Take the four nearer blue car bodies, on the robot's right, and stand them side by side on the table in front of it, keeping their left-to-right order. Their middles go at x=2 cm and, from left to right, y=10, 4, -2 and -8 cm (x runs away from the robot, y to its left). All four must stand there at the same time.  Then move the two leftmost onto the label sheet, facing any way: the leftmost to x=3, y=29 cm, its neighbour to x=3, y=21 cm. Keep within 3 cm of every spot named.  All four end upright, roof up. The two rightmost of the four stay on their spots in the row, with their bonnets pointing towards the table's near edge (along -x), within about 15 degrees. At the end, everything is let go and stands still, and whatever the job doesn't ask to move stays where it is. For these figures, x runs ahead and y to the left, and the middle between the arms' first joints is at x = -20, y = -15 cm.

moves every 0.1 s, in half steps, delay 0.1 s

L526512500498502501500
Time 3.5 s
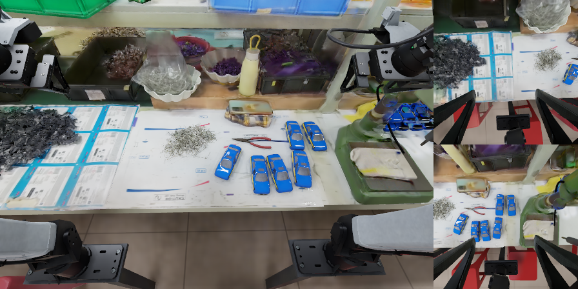C551 R588568340497589546600503502098 L414569339502590544600499498098

L551524501
L571530503500504503500
L571524500504500502500
L570522499504498502500
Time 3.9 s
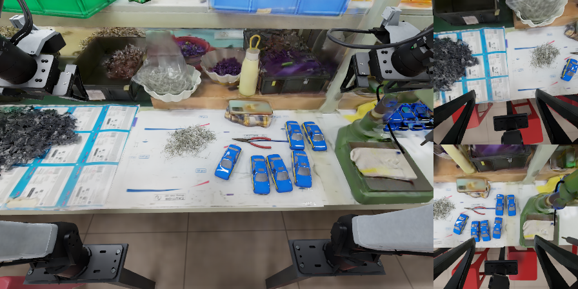C551 R588568340497589546600503502098 L423575340504591541600499492098

L568524500503498500500
L567526501503498500500
L567526501503498500500
L568526503503498500494
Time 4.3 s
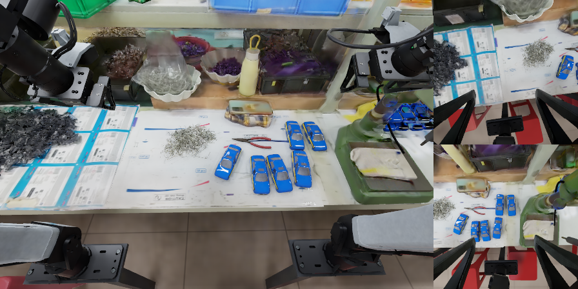C551 R588568340497589546600503502098 L436581340505592540599500487098

L569526504503498500494
L569530504500500500500
L571536506498500501500
L572536508498502501500
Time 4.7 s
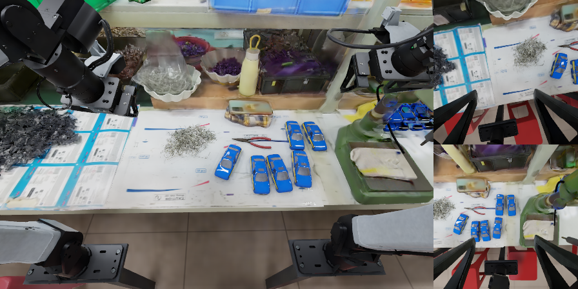C551 R588568340497589546600503502098 L448586340507592539598500483093

L573536506498502501500
L572536505498502501495
L572536505498504501495
L573536506498504501500
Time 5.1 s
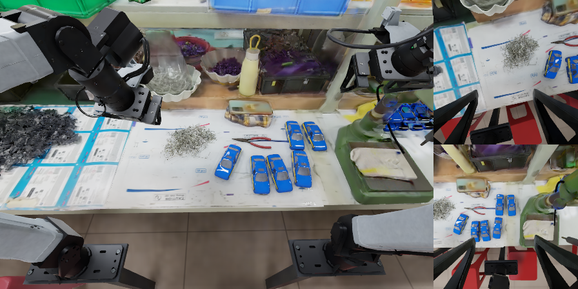C551 R588568340497589546600503502098 L461592340508593537597500478090

L573536506500504503500
L575534505500504503500
L576530507501506502500
L579526510502506499495
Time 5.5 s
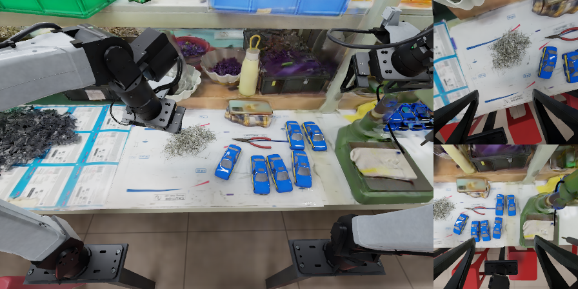C551 R588568340497589546600503502098 L473599340508594533596502473089

L583520512503506498495
L587516514505506496500
L589514514505506496500
L587514514505506496500
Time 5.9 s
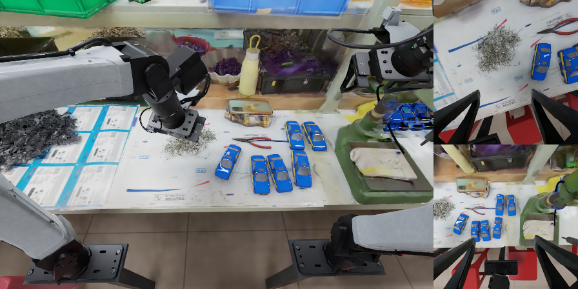C551 R588568340497589546600503502098 L484607340508595530594502467084

L589516514505506496500
L589516514506506495495
L591516513506506495495
L590518511505504496500
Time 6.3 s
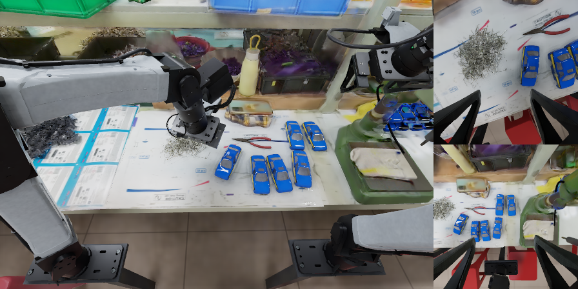C551 R588568340497589546600503502098 L497613341509596528593502463081

L590518511505504496500
L583524512505504496500
L571526510506502495500
L553518509506500495500
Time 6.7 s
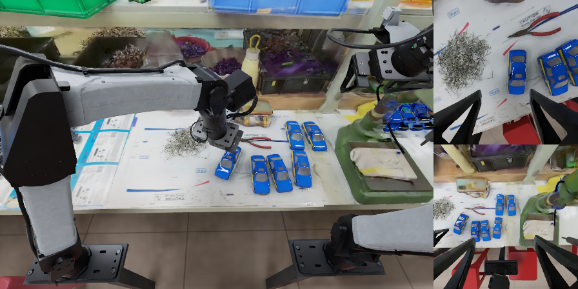C551 R588568340497589546600503502098 L509619341509596527591502459080

L540516509506500495500
L535512509506500495500
L532514508506500495500
L525516506
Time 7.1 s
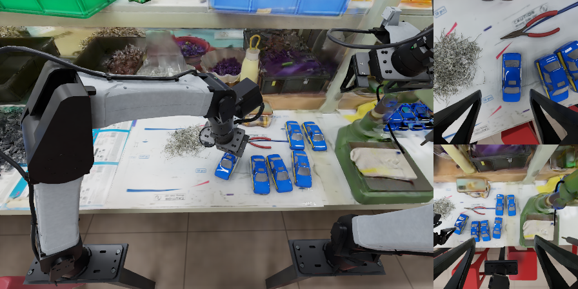C551 R588568340497589546600503502098 L513623342510596527591502459080

L520516502
L513518500
L509520498
L508524497
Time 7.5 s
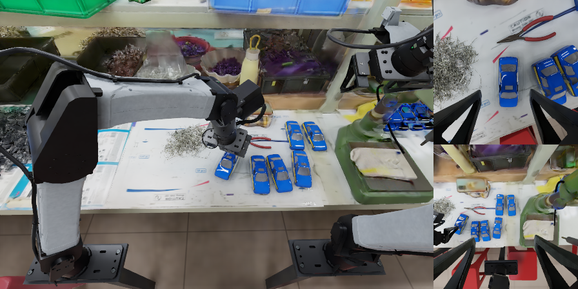C551 R588568340497589546600503502098 L515625343513595528591500459080

L508526497
L506524495
L505520496
L505514496
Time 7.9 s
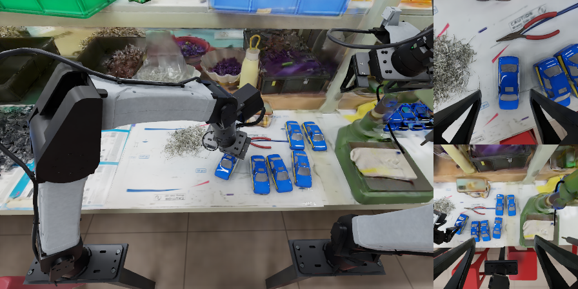C551 R588568340497589546600503502098 L515627343513595528591500459080

L508512497
L508510497
L508510497
L505508496
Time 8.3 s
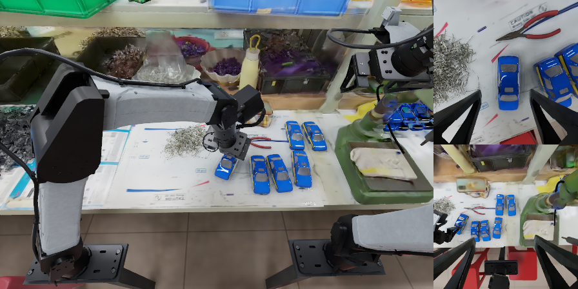C551 R588568340497589546600503502098 L515628342512595529591501459080

L502504499
hold
hold
hold
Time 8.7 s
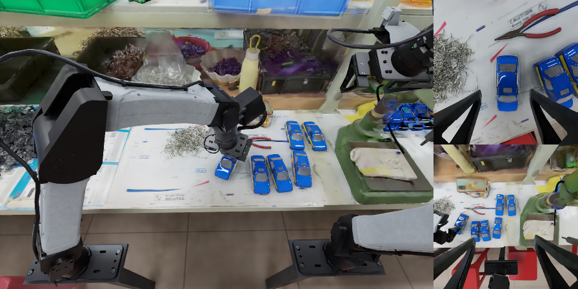C551 R588568340497589546600503502098 L516628342512595529591501459080

hold
L503518498
L505532496500502500500
L502530493
L499528493
